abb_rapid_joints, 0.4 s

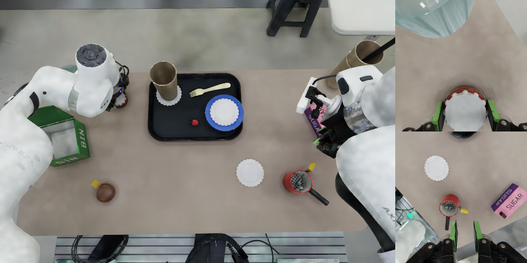R joints 2 -19 8 -119 2 100 -48, 446 -317 291, -1 1 -100, 86 -51 -1, 28. L joints -13 29 0 -100 11 131 -78, 665 287 16, 8 14 -99, 86 -51 -1, 65. Camera 314 -17 875, 25 1 -97, -1 -100 -1
T_ROB_R: MoveAbsJ [2.2,-18.9,8.2,-118.8,2.4,100.0,-48.0], vmax, fine, tool0;
T_ROB_R: g_MoveTo 28.4;
T_ROB_L: MoveAbsJ [-13.2,28.8,0.5,-99.6,11.1,130.7,-78.2], vmax, fine, tool0;
T_ROB_L: g_MoveTo 64.5;

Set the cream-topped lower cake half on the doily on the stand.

T_ROB_L: MoveAbsJ [-13.2,27.0,0.4,-99.0,10.9,128.3,-77.7], vmax, fine, tool0;
T_ROB_L: g_MoveTo 64.0;
